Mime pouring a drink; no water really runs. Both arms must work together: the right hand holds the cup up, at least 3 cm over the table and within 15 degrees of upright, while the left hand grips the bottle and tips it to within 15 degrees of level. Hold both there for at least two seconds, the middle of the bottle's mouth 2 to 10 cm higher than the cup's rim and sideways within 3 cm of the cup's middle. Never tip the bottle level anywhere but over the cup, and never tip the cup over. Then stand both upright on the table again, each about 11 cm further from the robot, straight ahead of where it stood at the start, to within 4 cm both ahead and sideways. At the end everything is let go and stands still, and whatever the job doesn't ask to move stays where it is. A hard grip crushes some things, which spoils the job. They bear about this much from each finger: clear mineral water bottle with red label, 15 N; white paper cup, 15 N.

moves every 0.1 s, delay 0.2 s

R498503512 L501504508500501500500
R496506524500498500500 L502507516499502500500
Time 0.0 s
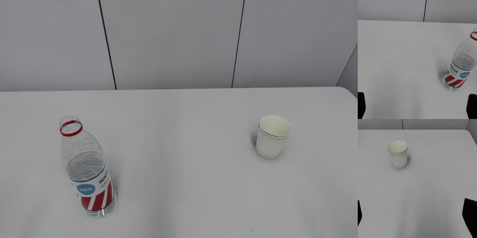C540 R571557275497546589600501503100 L423549275508547588600494494100

R492513543501497500500 L506514530499505500500
R488517555502496500500 L510519539499507500500
R486523560503495499500 L516527543499509500500
R484525560503495500500 L520531543499511500500
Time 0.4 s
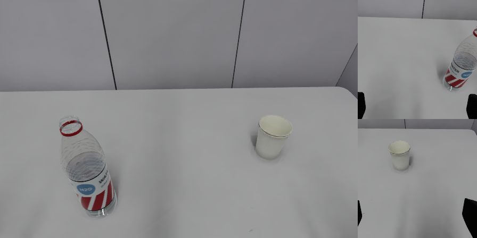C540 R568561286495547588600501505100 L425555282511550586599493491100

R483526559504495500488 L528536538499514501487
R482526559505495500488 L534538533499516501487
R482524560506495500494 L537537524499516501494
R482522561506496500500 L538535517500516501500
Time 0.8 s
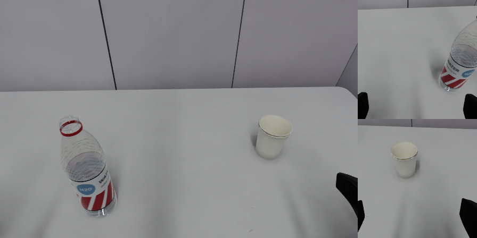C540 R563572305490547588599501511090 L433569294523555581597495476088

R483522561505497500500 L537528510500515501500
R483521563505497499500 L535523505500515501500
R485519556505498499500 L530516502500512500500
R487518548505498499500 L525512501500510500500
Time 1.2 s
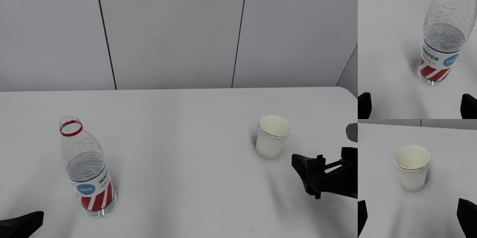C540 R558582324486547587599501516089 L445581297536558573591496458088

R491514534504499500500 L518507501500507499500
R494510524 L513504501501505499500
R496505514 L508502501501503499500
R497502508 L505500500
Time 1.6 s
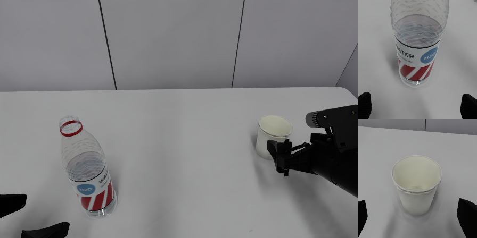C540 R554588336485544588599500517089 L451584297542559569587497450088

R499500505 L503500500
R500499504 L502500500
R500499504 L502500501
R500500503 L502499501
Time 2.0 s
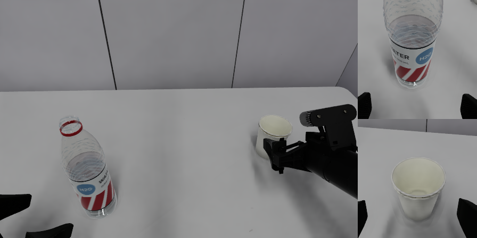C540 R554589337484544589598500517089 L452584297543558569586497449088

R500500503 L502499501
hold
hold
hold
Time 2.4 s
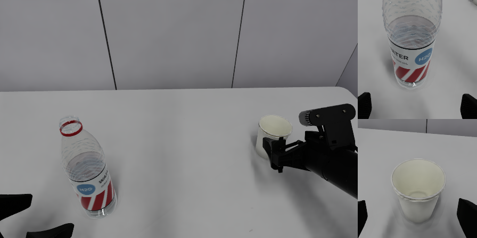C540 R554589338484543589598500517089 L452584297543558569586496449088

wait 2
R499506506 L503504509501500499500
R499511512 L506509517503499499500
R498517519500500499495 L511512526506499497495
R497521523500500500495 L512514532508498497495
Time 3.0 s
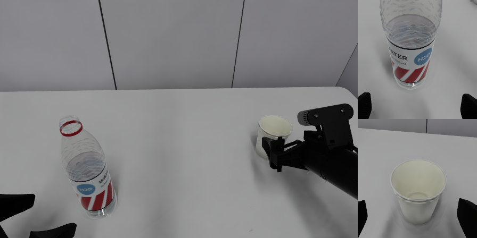C540 R553591340484543589598500517089 L453586299544558569586496449088

R497523525500500500493 L513515535509498496493
R497523525500500500493 L513515537510498497493
R498519521501501500493 L513509534510498497493
R499516517501501500493 L510506528508498497494
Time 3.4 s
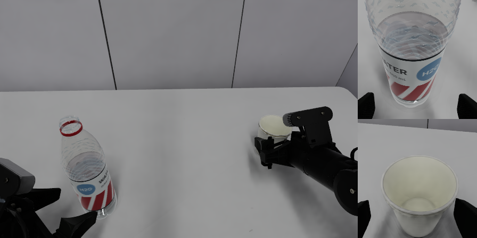C540 R552599348485544589598500517080 L458594308545553572586496449078

R500510512500500500495 L506503520506498498500
R499506508 L504502514504498499500
R500503504500500500493 L501500509503498500493
R501503501500500500495 L499499505502499500495
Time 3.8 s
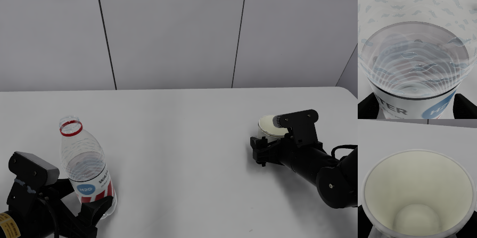C540 R551603353485543589599499517073 L462596315546547575586497450073

R501502500500500500493 L499498503502499501493
R501500500500500500493 L498498503501499501493
R501499500500500500493 L498498502501499501493
R501499500500500500493 L499498502501500501493
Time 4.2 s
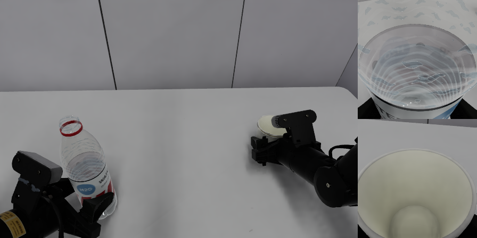C540 R551604353485543589599499517062 L462597316545547576587497451062

R501499500500500500495 L499499502501500501493
L499499502501500501494
L499499501
L499499501
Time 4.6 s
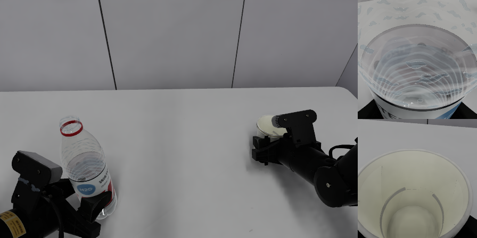C540 R552604353485543589599499517057 L462597316545547576587498450057

hold
L499499501500499500507
R499498500 L500497501
R499495501 L500494502
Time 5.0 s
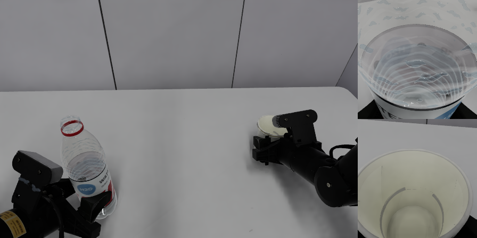C540 R552604353485543589599499517057 L462597316545547576587498450056

R499489502 L501488503
R499484504 L503482504
R498479505 L504475506
R498477506 L506469508503500497500
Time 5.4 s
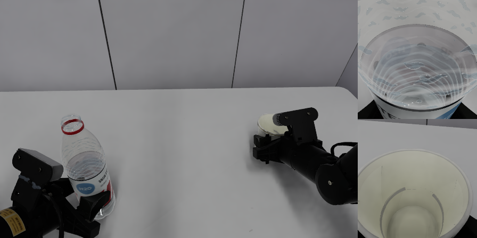C540 R552601353485543589599499517057 L461596316543550575587499451056

R498479505 L507470508504500496500
R498483505 L506474507504500496500
R499490503 L506481506504500497500
R499495501 L505485505504500497500
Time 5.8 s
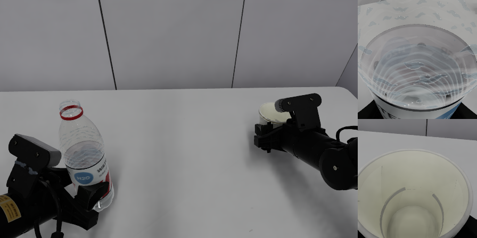C540 R551595355485543589599499517057 L461590317543550575587499451056

R499498501 L505487505504500497500
R499498501 L505486505504501496500
R499498501 L506486505504501496500
R499498501 L505486505504500496500
